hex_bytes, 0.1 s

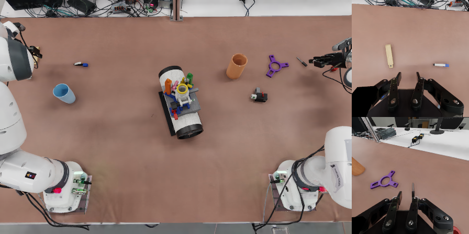R 741 952 685, -40 74 54, 84 6 54, 31. L -749 924 694, 14 95 27, 99 -13 -4, 47. Camera 1038, 0 94 35, 100 0 0

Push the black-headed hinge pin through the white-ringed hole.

7A687D7E07B87F6803A4F82F7788408408147DB721
